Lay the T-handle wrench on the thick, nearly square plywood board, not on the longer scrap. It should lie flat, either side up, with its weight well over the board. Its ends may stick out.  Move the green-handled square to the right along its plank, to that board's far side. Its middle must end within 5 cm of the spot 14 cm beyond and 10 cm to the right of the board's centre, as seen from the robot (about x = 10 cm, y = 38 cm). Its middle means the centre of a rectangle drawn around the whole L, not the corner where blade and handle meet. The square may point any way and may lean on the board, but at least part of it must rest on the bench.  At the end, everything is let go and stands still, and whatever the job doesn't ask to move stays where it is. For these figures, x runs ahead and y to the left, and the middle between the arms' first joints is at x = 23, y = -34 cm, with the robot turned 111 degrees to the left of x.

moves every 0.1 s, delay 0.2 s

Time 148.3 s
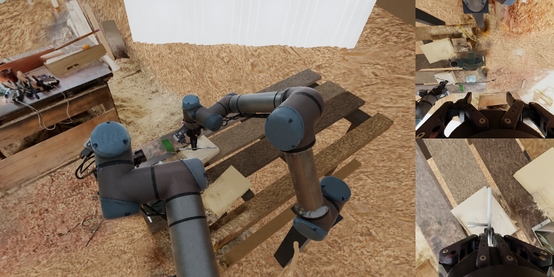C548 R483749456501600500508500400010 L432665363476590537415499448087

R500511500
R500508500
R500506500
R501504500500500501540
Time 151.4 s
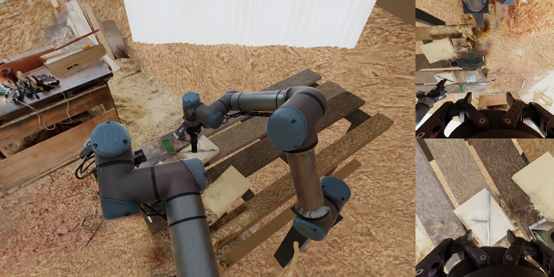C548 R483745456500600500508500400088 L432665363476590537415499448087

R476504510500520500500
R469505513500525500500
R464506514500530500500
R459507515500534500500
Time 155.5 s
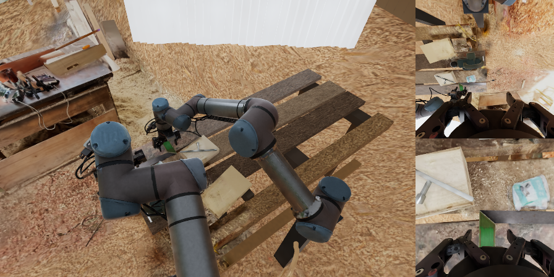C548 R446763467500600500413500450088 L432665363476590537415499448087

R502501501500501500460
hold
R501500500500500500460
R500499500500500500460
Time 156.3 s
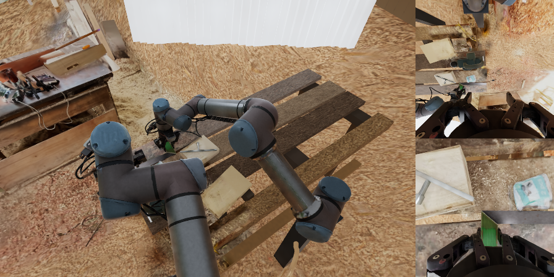C548 R446764467500600500413500451042 L432665363476590537415499448087

R499499500500500500460
hold
hold
hold
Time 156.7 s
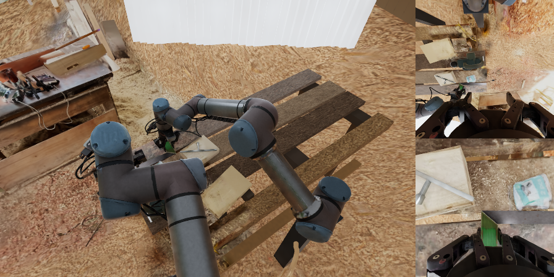C548 R446763467500600500413500451042 L432665363476590537415499448087

hold
R498498503
R496496507
R495491508
R494486509
R495482510
R496484508
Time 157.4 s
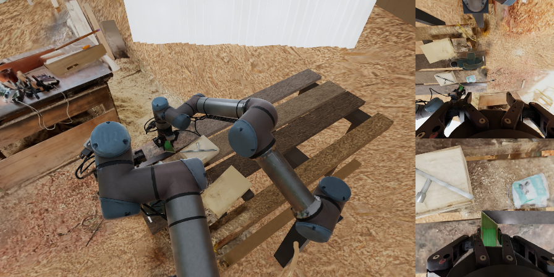C548 R445762468500600500413500451042 L432665363476590537415499448087

R497483507
R498482506
R498480506
R499484505
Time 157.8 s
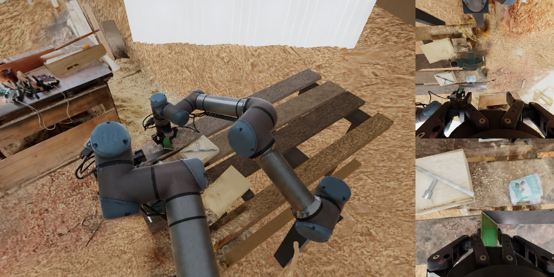C548 R444758470500600500413500451042 L432665363476590537415499448087

R498483505
R498483504
R499486503
R499489503
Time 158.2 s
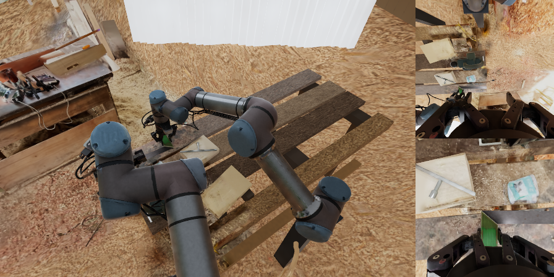C548 R443755471500600500413500451042 L432665363476590537415499448087

R500493502
R500495502
R500496502
R501497502
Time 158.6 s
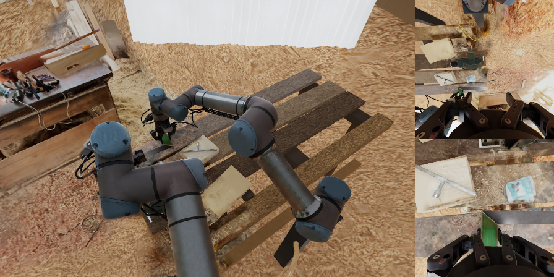C548 R443752472500600500413500451042 L432665363476590537415499448087

R501497501
R501498501
hold
hold
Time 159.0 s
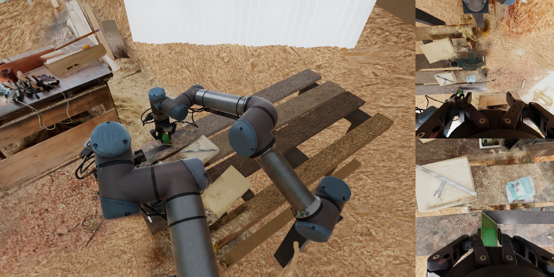C548 R443751472500600500413500451042 L432665363476590537415499448087

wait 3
R508501509
R531503535500499500490
R567505569500497500490
R607507601500496500490
R596506587500496500490
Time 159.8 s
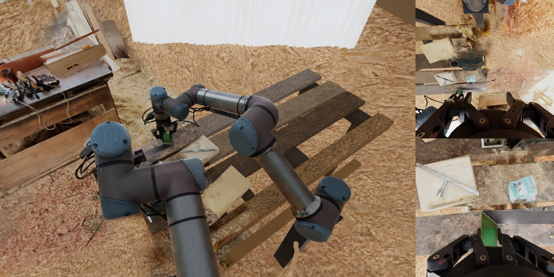C548 R446752475500600500413500450042 L432665363476590537415499448087

R624508597500496500490
R595506570
R619507576500497500490
R591506555
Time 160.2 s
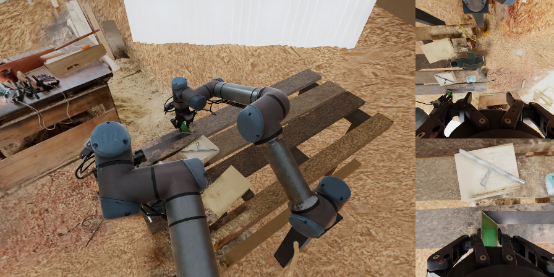C548 R470753497500600500415500448042 L432665363476590537415499448087

R609507557500497500490
R612507552500497500490
R600506542500497500490
R575504530
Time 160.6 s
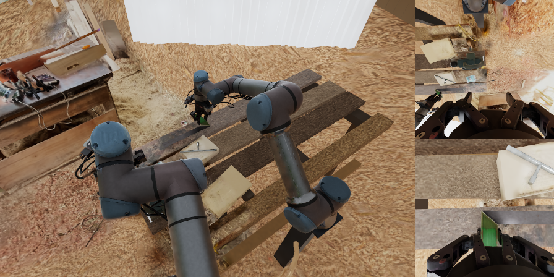C548 R494755513500600500416500446042 L432665363476590537415499448087

R547503517
R525502509
R512501504
R505500502
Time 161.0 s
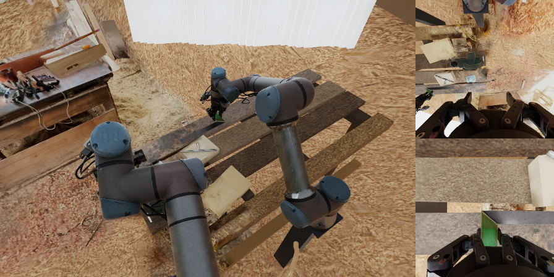C548 R514756521500600500417500444042 L432665363476590537415499448087

R502500501
hold
hold
hold
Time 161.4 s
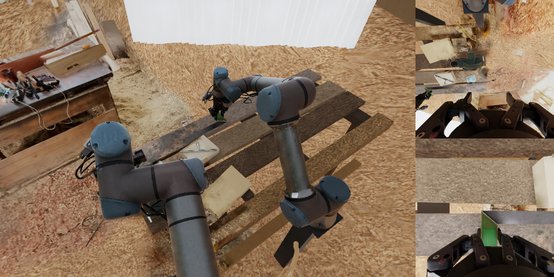C548 R516756522500600500417500444042 L432665363476590537415499448087

hold
R499505500
R499510500
R499511500
R500515499
R500517499
R500517499
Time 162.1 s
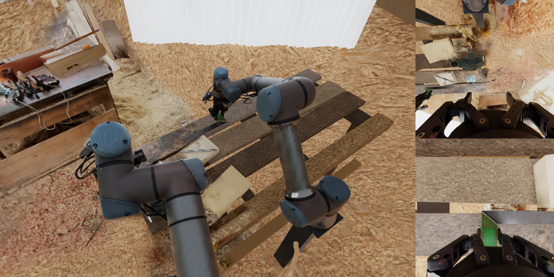C548 R516757522500600500417500444042 L432665363476590537415499448087

R500514499
R500513499
R500511499
R500510499
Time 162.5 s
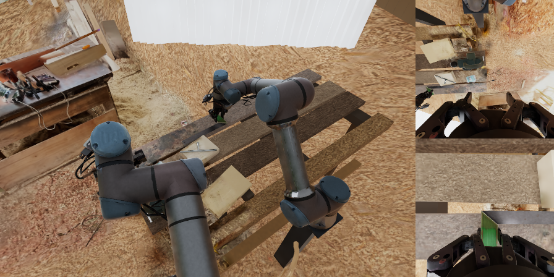C548 R516760522500600500417500444042 L432665363476590537415499448087

R500508499
R500507499499500500540
R500505498499500500540
R500504498500500500540
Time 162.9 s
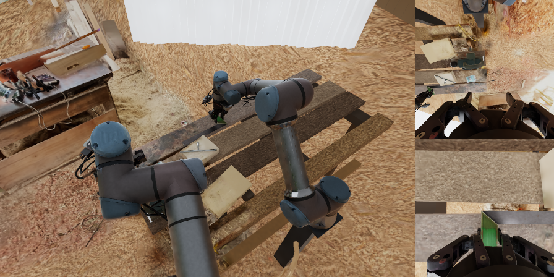C548 R516762522500600500417500444042 L432665363476590537415499448087

R500503499500500500540
R500497499500500500540
R500490499500500500526
R500488499500500500511
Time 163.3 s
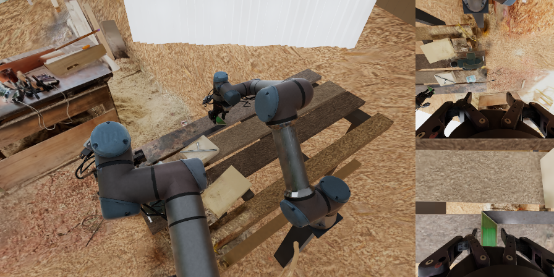C548 R516763522500600500417500444069 L432665363476590537415499448087

R500483499500500500506
R499479500
R499483500
R499487501
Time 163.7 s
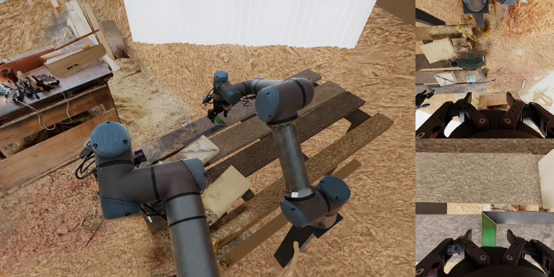C548 R517761522500600500417500444087 L432665363476590537415499448087

R499491501
R499494501
R499496500
R499497500
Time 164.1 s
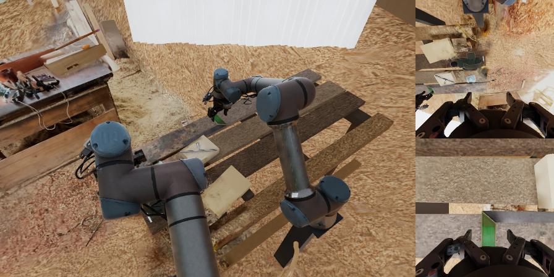C548 R517758522500600500417500444088 L432665363476590537415499448087

R500498500
hold
hold
hold
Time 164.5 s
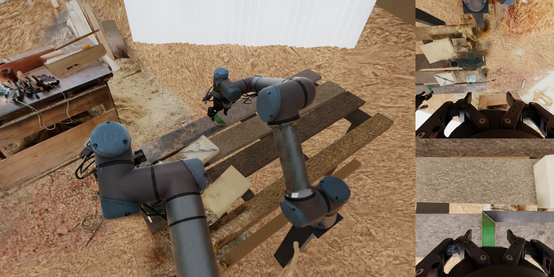C548 R516757522500600500417500444088 L432665363476590537415499448087

R502478497
R509429487
R517383474
R516393475
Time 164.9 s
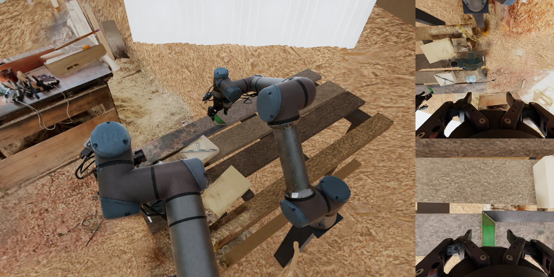C548 R517755521500600500417500444088 L432665363476590537415499448087

R518397473
R514430480
R510456487
R506476493
